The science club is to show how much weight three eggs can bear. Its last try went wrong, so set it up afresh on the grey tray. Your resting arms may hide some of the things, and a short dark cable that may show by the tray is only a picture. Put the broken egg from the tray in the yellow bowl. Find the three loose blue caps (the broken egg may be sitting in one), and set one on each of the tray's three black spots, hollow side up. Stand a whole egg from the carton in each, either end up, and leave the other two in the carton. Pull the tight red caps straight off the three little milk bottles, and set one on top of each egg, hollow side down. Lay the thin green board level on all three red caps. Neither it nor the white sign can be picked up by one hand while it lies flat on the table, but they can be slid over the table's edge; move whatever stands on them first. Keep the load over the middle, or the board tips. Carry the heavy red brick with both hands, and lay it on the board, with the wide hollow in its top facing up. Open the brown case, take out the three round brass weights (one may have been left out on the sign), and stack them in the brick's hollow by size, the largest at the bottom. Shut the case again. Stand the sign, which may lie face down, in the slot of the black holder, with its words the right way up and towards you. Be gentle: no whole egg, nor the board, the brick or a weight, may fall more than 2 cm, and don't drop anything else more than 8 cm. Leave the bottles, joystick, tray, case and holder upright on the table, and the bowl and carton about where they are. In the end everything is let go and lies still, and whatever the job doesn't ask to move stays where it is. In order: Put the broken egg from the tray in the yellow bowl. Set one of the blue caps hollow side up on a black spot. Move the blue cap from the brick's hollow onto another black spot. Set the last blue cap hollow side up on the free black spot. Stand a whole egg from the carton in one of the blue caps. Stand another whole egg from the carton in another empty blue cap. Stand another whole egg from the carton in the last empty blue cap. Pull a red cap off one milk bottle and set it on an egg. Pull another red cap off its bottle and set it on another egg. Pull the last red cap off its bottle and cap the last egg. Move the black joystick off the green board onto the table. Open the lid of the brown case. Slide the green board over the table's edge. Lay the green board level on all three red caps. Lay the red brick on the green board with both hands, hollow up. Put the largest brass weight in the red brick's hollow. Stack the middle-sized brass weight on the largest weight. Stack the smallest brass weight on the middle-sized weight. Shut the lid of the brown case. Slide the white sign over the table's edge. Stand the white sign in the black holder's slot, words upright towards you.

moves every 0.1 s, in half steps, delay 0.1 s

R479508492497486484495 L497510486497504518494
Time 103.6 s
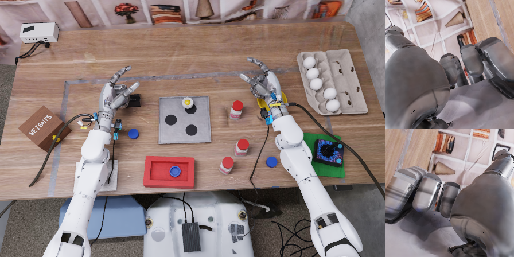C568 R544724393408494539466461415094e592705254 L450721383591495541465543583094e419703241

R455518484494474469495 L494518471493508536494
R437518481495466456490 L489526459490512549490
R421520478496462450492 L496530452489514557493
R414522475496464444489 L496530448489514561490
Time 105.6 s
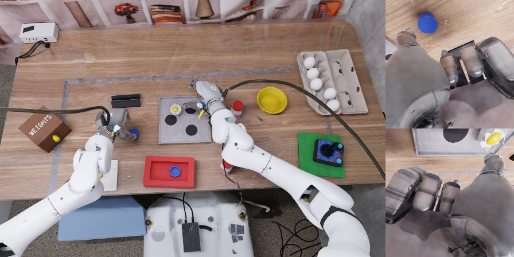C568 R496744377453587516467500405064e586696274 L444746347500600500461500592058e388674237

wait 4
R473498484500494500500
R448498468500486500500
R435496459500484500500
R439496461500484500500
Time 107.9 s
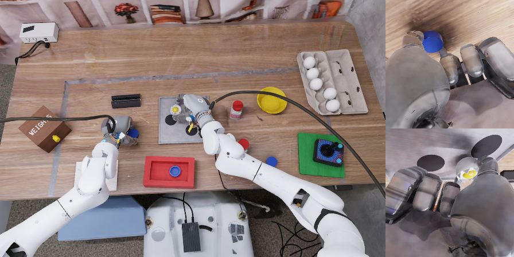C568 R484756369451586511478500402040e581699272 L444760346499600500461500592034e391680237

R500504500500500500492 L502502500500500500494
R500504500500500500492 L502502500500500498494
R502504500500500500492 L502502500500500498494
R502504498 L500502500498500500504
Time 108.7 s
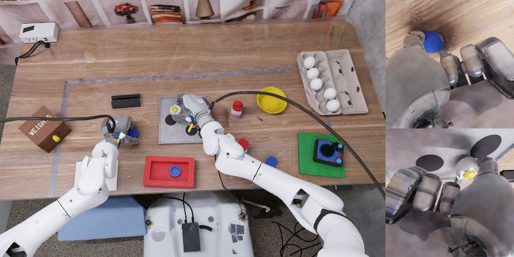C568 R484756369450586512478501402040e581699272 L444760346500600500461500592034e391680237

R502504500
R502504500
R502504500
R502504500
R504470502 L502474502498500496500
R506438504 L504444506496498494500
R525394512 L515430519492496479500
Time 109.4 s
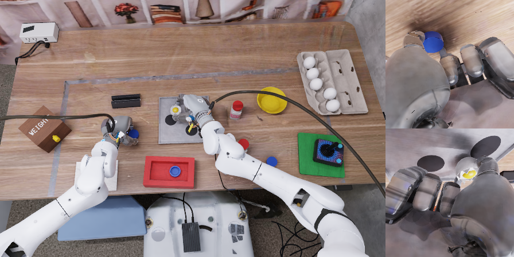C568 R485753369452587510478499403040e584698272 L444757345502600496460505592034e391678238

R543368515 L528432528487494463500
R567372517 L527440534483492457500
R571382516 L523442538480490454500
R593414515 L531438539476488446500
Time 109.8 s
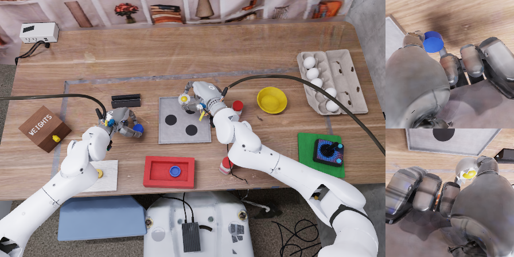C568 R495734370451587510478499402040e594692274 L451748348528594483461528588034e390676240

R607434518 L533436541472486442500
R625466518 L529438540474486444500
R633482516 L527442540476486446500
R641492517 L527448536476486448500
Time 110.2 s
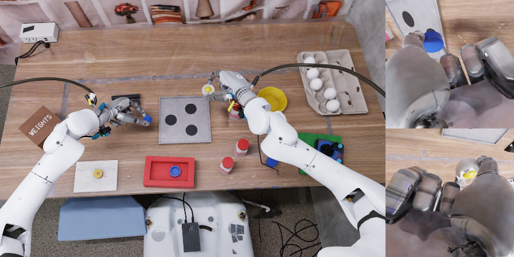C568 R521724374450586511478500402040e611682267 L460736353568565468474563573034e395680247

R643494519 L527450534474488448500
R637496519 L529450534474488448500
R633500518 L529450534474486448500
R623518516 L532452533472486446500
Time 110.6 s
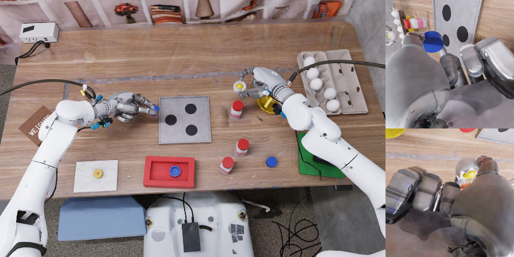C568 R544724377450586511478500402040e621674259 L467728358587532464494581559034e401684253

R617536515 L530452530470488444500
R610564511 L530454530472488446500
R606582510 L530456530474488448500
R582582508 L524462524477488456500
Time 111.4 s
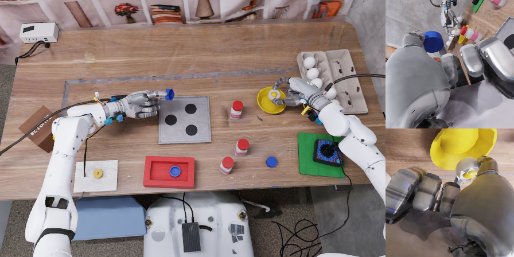C568 R577745380451587511477500403040e622675256 L478715365591465476541585533034e414690262

R494492504 L496494506
R494492502 L496496506
R496494502 L498496504
R496494502 L498498502
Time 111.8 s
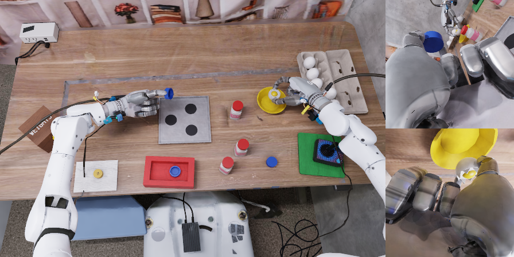C568 R576744380451586511478500403040e622675256 L478714366591466476541585533034e414690262

R496494502
R496494502
R496494502
R496494502
R496494502
R498494502
R500496502
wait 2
R500526498
R502556496
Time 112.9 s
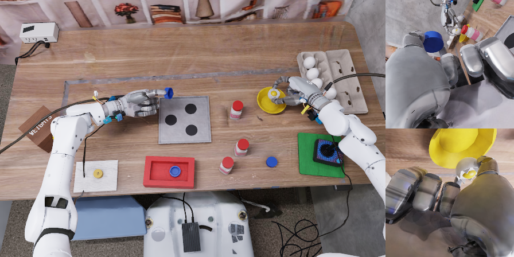C568 R576745381451586512478501402040e621676257 L478714366591466476541585533034e414690262

R500568494
R500560496
R502530502500502500514
R500512500498502500514
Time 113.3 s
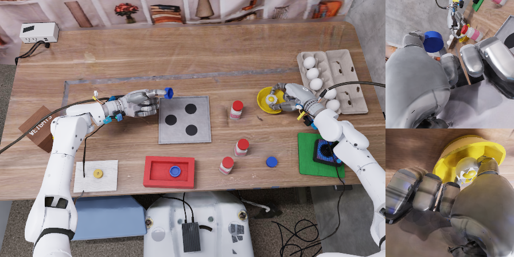C568 R576755380451586512478501402040e618680258 L478714366591466476541585533034e414690262

R500502502500500500508
hold
hold
hold
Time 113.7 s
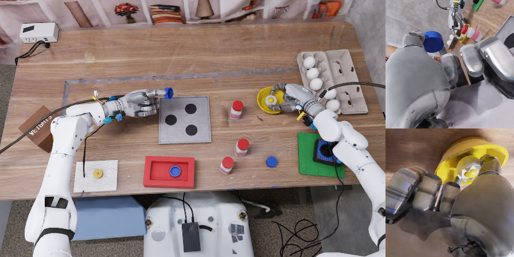C568 R577756380451586512478501403048e618681258 L478714366591466476541585533034e414690262

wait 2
R498466500 L529494494
R496434500 L557486486
R468436475507492509500 L592476473
R436460447513486515500 L609474468
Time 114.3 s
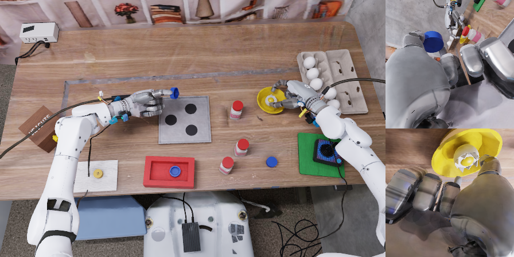C568 R575748380450585513478502402048e620678256 L485713365591466477540585534034e416693260

R407460435514482523505 L597476469
R392434445518480527505 L574480476
R383406463522482530506 L537490489
R382400471524484530500 L515494493
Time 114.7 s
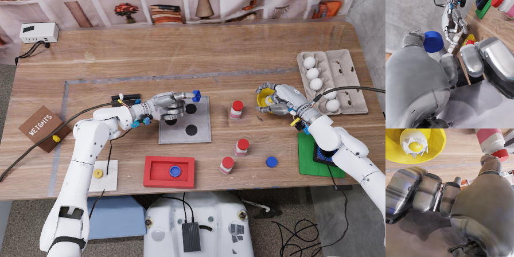C568 R554734369433572516490513401053e622678251 L502708360591466476541585534034e420697257

R380408467524486532500
R387422461524488532500
R387428453525490534500
R386426449527490536500
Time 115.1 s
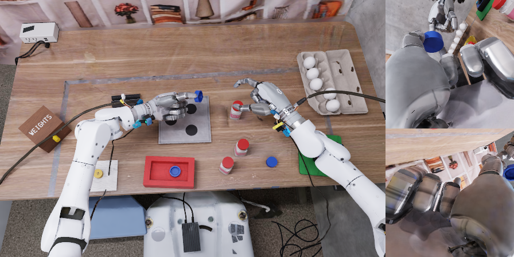C568 R534718364419555521493527404054e619683249 L502708360591466476541585534034e421698256

R411436453522492530500
R439444465516496523500
R473468484509500513500
R489490491
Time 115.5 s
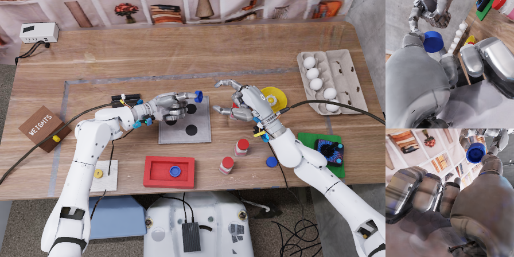C568 R518706356410535524491540409054e613691248 L502708359591466476541585533033e421698256

hold
hold
hold
R473514506
R447524512
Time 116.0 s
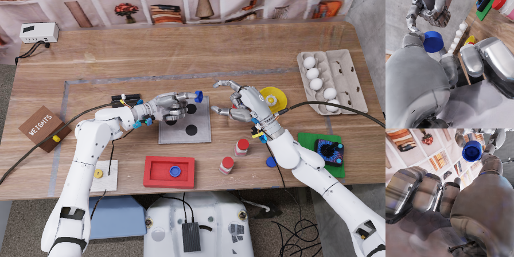C568 R517705356409534525490540409054e612693249 L502708359591466476541585533033e421698256

R439526515
R444522518
R469512514498500500468
R489506507498500500468
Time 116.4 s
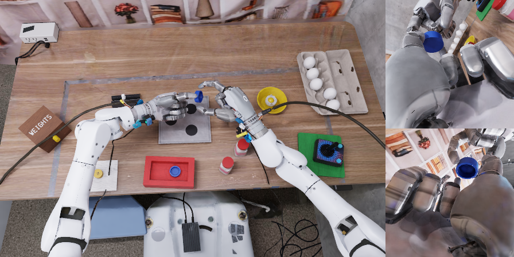C568 R505710358409533524490540409038e605698252 L502708359591466476541585533033e421698256

R500504504500500500488
R500504502500500498494
R502504500500500498494 L498498502500500498528
R502504500500500498494 L500498502500500498528
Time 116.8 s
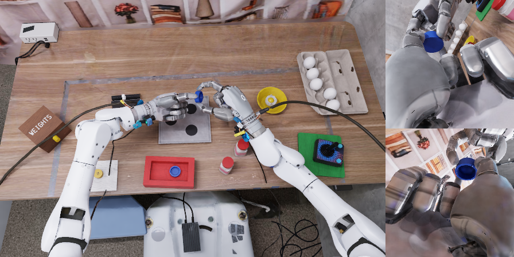C568 R505710359409533524490540409033e604698252 L502709359591466476541585533037e421698256

R502504500500500500504 L500500500500500500516
R502504500
hold
hold
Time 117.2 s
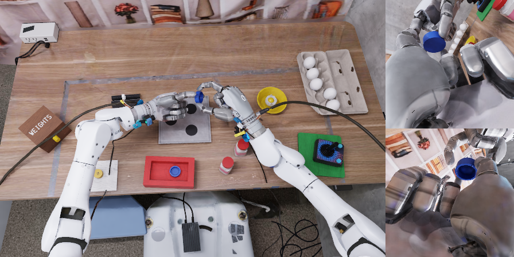C568 R505710359409533524490540409033e604698252 L502708359591465476541585533056e420698256

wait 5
L471512506502500500500
L443522512504502500500
L444530500519512508500
L463528483535522515500
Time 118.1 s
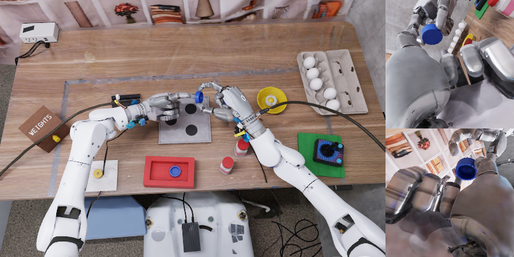C568 R505710359409533524490540409033e604698252 L495711360590467473541584536056e418696257

R522496498498500494500 L484524469541526515500
R545492493499498490500 L491522465541526515500
R530520506498494470500 L493524457547530518500
R497550518496488452500 L492526453555534520500
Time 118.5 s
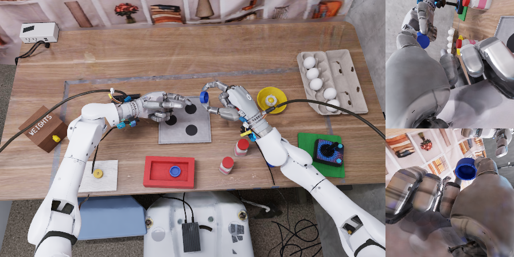C568 R510712358412543522497539408033e608694253 L491716352585493447540573555056e415692261

R480558529494486443500 L490526449557536520496
R479556532497486442500 L490526449559536521500
R477558532497486442500 L490526453557536520500
R475558534497486442500 L489524455553534520500
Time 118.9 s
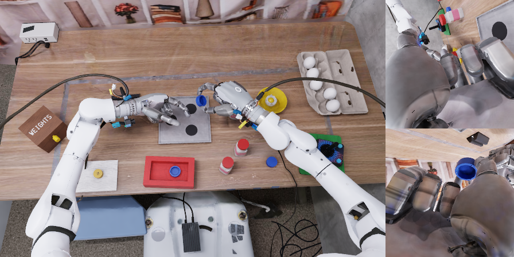C568 R507725363433573512518533407033e609689261 L490721343570525433546556569054e415690263

R473552532496488446500 L489522455553532520500
R476550530496488450500 L490522453553534518500
R476558530496486446500 L492522451553534518500e476480504
R475564534495486441500 L492522453553534520500e470478498
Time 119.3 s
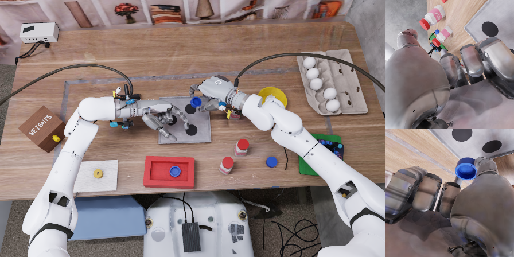C568 R502737369466594505538518409033e602686274 L488726334548559436556535575054e413688264

R477554532496488450500 L490524449554536522500
R482544529497490458500 L496522448555536518500
R495526516498496476500 L494522449555536518500
R500508506499500492500 L494522447555534518500
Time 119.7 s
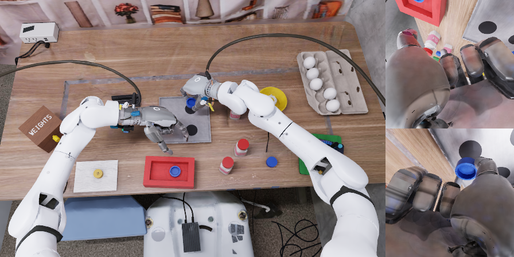C568 R498747374497600501549502413033e589682286 L485732324523587456570516569054e408686262

R508504503 L496518450553534516500
R504502500 L494518449549534516500
L495514458543528515500
L497510464537524513500
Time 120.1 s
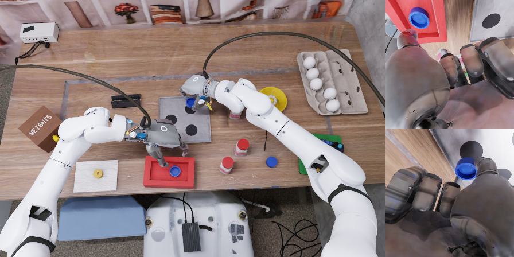C568 R498748374499600500549501413033e588682288 L483737314502600491585503553054e403686254

L500504476520514506500
L501500488506504500500
hold
hold
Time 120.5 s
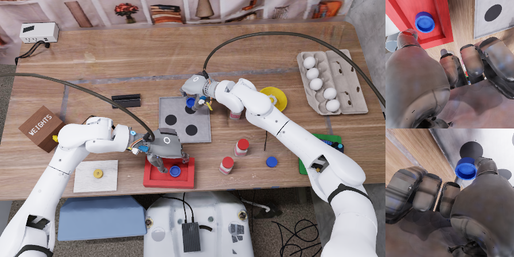C568 R498748374500600500549501413033e588682288 L483738311499600500588501548054e402688250

hold
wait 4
R498526498 L498534494
R498550496 L499566486
R499560492 L501572482
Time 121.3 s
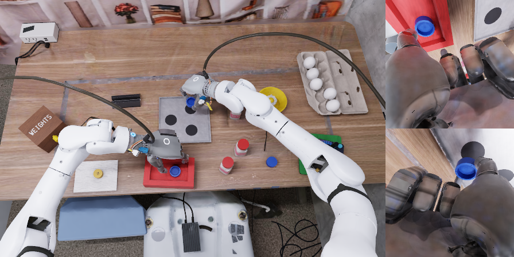C568 R498750375499600501548501412033e587682288 L482742311499600501587501549054e403689249

R499554492 L503560490
R498530496500500500521 L502532498498500498471e498498502
R498514496500500500521 L502510498498500498471e488486505
R498504498500500500512 L498500502500500500490
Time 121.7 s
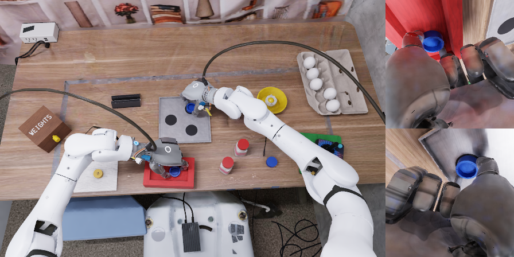C568 R498758374500600501548501412042e585684287 L483752309500600500587500549034e406692247

L500500500500500500494
L500500500500500500494
L502500500500500500494
L502500500500500500504
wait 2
R500468500498500502500 L502472502
R502436502498500504500 L502442506
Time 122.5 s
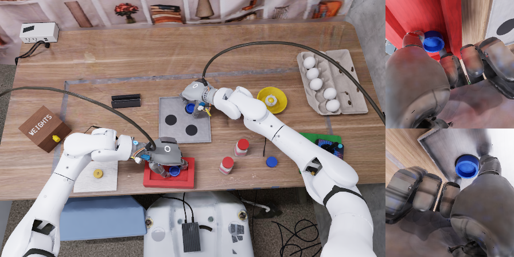C568 R498757373500600499548500413048e587683286 L483751309500600499587501549034e404690249

R523396494493502517500 L497448538502496500500
R544376479488506529500 L493470564502492502500
R565388469488508529500 L488494597500484502500
R565404459490506527500 L486506623502480500500
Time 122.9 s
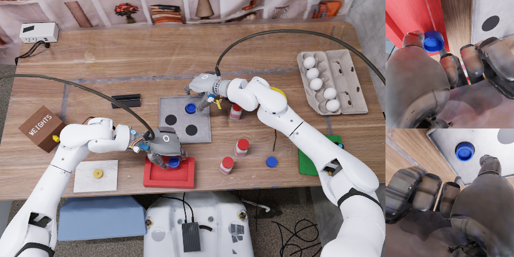C568 R503739370486599492546500411048e597680283 L482744317500600499585501553034e404687253

R579432444492508519500 L484512633502476500500e532480573
R593454437495510512500 L484510629500478500500e534472577
R602478426498512504500 L484512627500478500500
R609492420500512500500 L486510625500478500500
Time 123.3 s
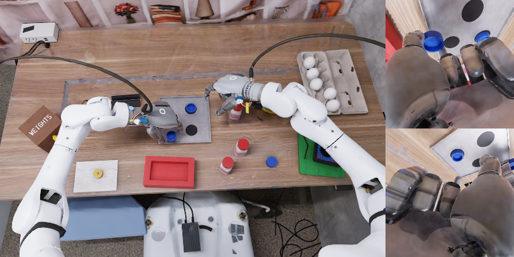C568 R523726357472595489538500408048e617672267 L479747345499600500575500567034e412683268

R609500414500512500505 L488506601500482500500
R609504412500512498505 L490502579500488500500
R584506428500508498500 L493500542
R559508444498504496500e518444443 L497496514
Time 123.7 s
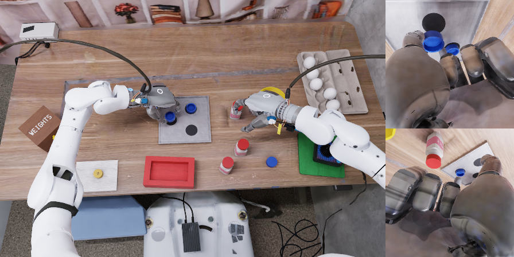C568 R542725344471595492530501405051e630658251 L477749360499600500568500573034e419679278

R546508453
R551504458500504498500
R576520448503508490500e505564386
R596536433503512484500e499590357 Le492492501
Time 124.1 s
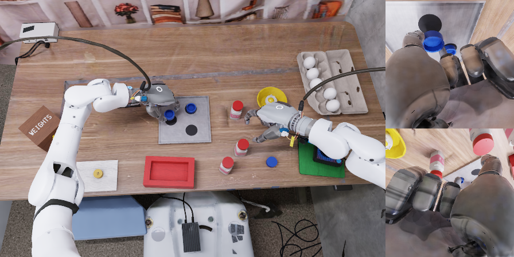C568 R551727336473596493529501404052e632653239 L477749361499600500568501573034e419678280

R600558432506516476500 Le490490501
R583568442508512469500
R552568452506506472500
R533562462504504476500 L500498504
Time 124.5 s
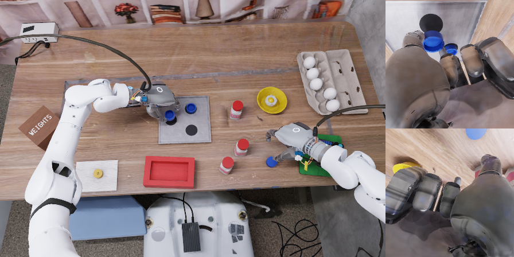C568 R569740325492600499521501402052e632664218 L477749361499600499568501573034e418677280

R514534479501502488500 L500496504
R497512486e497508490
R496498498e496508494
R496498500
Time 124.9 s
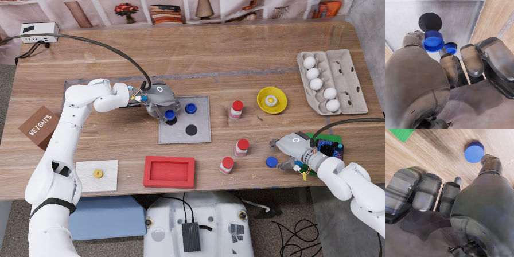C568 R573746321500600500519500402052e631665214 L478749361499600500568500573034e418676280

R496498502
hold
hold
hold
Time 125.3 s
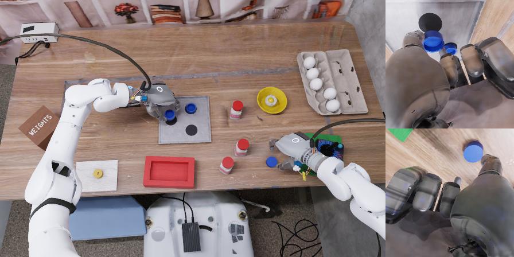C568 R572746321499600500519500402052e631665214 L477749361499600500568501573034e419676280

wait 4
R500530494 L502526500
R499564490 L502550500
R501576488 L504556496
R502568494 L504546496
R502538500500502500471 L502522498500500500521
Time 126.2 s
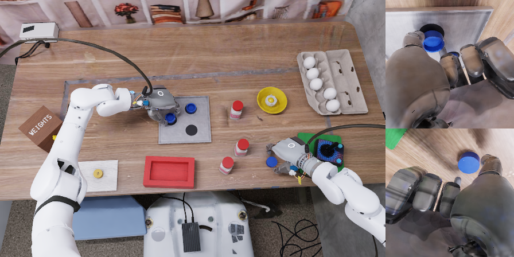C568 R572756320499600501520501402052e631667216 L477757361499600500568500573034e421677282

R502516500500502500471e494514498 L500508498500500500521
R502502500500500500488e494512494 L502502500500500500512
R502502500498500500493
R502502500500502500493
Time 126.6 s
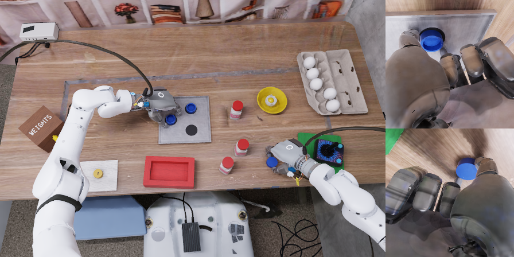C568 R572759320500600501520501402034e630669217 L478759361499600500568500573049e422677282

R504502500500502500493
R502502498
hold
hold
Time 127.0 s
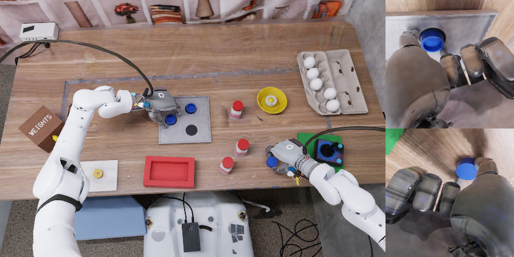C568 R572759320500600501519501402034e630669216 L478759361499600500568501573049e422677282

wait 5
R502470502 L500474502498498498500
R502436506 L502448506498496496500
R494392520506502506490 L504444506497482482500
R490370523507502511490 L506456500494466469500
R490356527507502513490 L503474490487458463500
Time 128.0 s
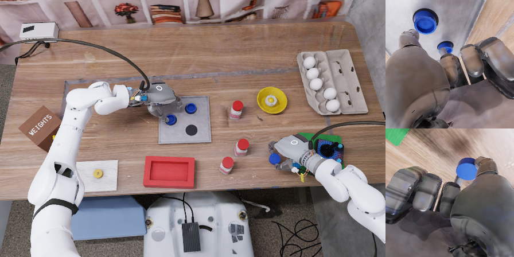C568 R571743320495600500517500401034e630667213 L479748364512599499558494582049e418681276

R488348529509504513490 L507478487485456461500
R479360536511506517490 L507476490483456461505
R468374544512506523490 L507476489481458460505
R456408553514506529490 L507474489475462460500
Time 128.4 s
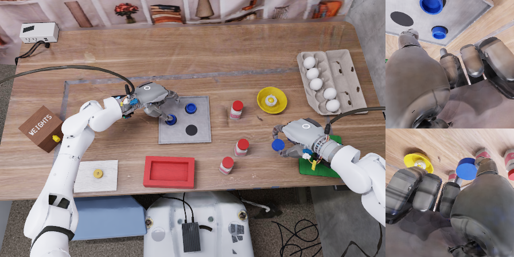C568 R566717326482598503513506401034e630668211 L482741363541591496527492596052e415692260

R445438556515506533490 L509474489471464460500
R427472558515506541490e485544533 L511474493467466461500
R413492565514506547490e481554543 L511472491465470461500
R395502566514502553490 L509470493463474461500e509520461
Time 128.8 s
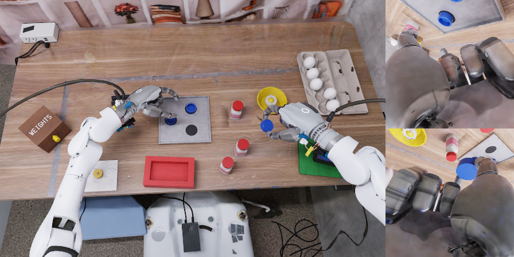C568 R555709336459590514505518402034e628673216 L483736363564577490506508600053e416699249

R381504565516498553490 L509470493461476463500e511518467
R371506562518496554490 L509472493457480463505
R361506561518494556490 L513468493455484460505
R359504555516490553490 L506472496458488467500
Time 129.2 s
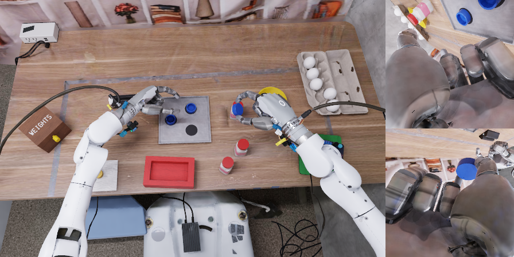C568 R533709349429566524496530405034e619688228 L486729362584552483496537593055e419702244

R364502550516490549490 L506474498464492469500
R393500540515492537490 L506472498462494469500
R417502530512492529490 L506470500458496467500
R460500519507496515490 L506462502457500463500
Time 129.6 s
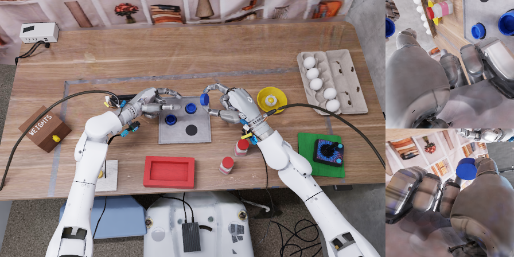C568 R507710358410536525490539408034e600704242 L488724362595521476504565576057e423703246

R487500509 L506462504453500460500
R502496504 L506464504447502458500
R500494504 L506460504445504454500
R500494504 L504466506457504461500
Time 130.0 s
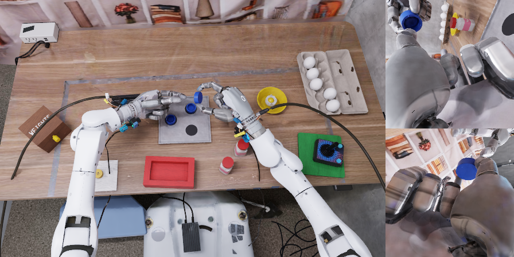C568 R505711359409534524490539409034e596706245 L489718362596487473525582551057e426702252

R500494502 L502472506466504469500
L500484504481502484500
L498492502494500496500
L496496502
